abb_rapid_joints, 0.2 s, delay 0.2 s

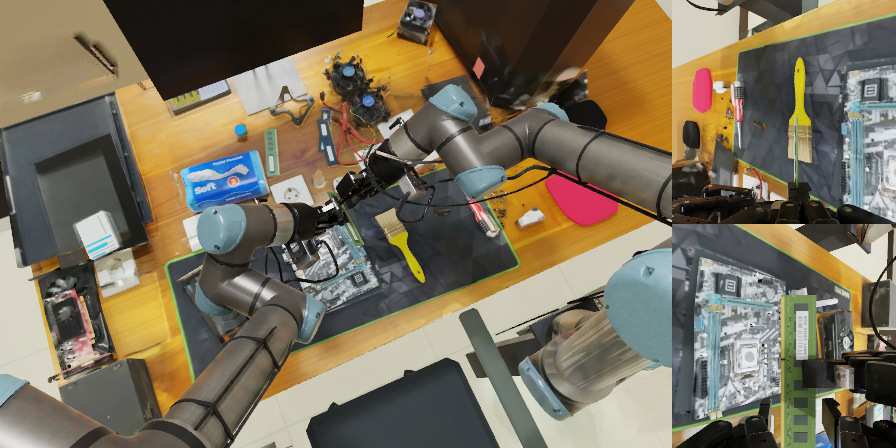R joints 97 -78 118 -132 -45 4, 458 -45 165, -5 71 -71, -4 70 71, 45. L joints 42 -73 120 -176 -116 -61, 425 -27 167, 4 -71 -71, -5 71 -71, 3. Camera 126 109 1082, 30 -13 -95, -38 -92 0
T_ROB_R: MoveAbsJ [96.7,-78.1,117.7,-132.1,-45.2,4.3], vmax, fine, tool0;
T_ROB_R: g_MoveTo 45.2;
T_ROB_L: MoveAbsJ [41.9,-72.5,120.4,-176.0,-116.2,-60.7], vmax, fine, tool0;
T_ROB_L: g_MoveTo 2.9;

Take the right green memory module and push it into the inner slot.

T_ROB_R: MoveAbsJ [88.4,-87.6,112.8,-110.3,-48.6,-6.8], vmax, fine, tool0;
T_ROB_R: g_MoveTo 45.7;
T_ROB_L: MoveAbsJ [40.7,-73.4,118.6,-169.3,-113.2,-60.1], vmax, fine, tool0;
T_ROB_L: g_MoveTo 0.0;
